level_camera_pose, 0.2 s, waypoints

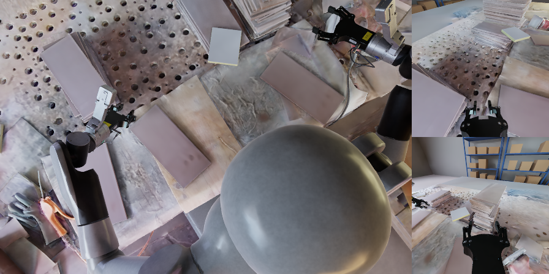R 332 821 457, -76 26 59, 62 -1 79, 69. L -266 1021 247, 30 74 60, 89 0 -45, 34. Camera 1100, 0 99 16, 100 0 0
R583705364424526559562499579069 L433755312530574560589500455034

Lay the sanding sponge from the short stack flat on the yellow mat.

L434757312530574560589500455034
